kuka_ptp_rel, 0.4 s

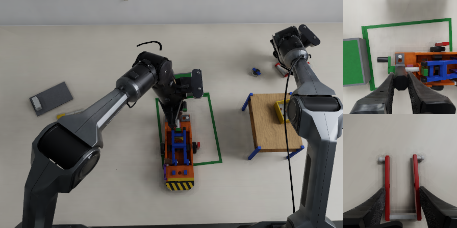R joints -2 147 -121 -29 58 72, 548 -415 22, 22 -42 -88, -87 -49 1, 55. L joints -36 128 -104 -16 65 58, 354 -24 100, 0 -26 -97, -100 -2 0, 22. Camera 3 3 850, 41 -1 -91, -2 -100 0

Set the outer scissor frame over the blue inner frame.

R: PTP_REL {A1 0.13, A2 0.11, A3 0.12, A4 -0.31, A5 -0.35, A6 0.04}
R: GRIP(69.8)
L: GRIP(0.0)
